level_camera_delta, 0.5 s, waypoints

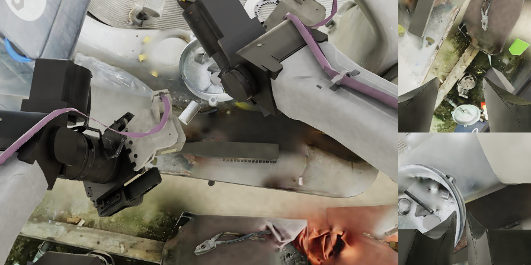R 45 568 358, 20 75 63, 80 25 -54, 11. L -137 602 204, 48 86 17, 37 -2 -93, 56. Camera 685, -5 90 43, 100 6 0

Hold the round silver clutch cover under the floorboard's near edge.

R487500552499499502489 L501496501501499500501
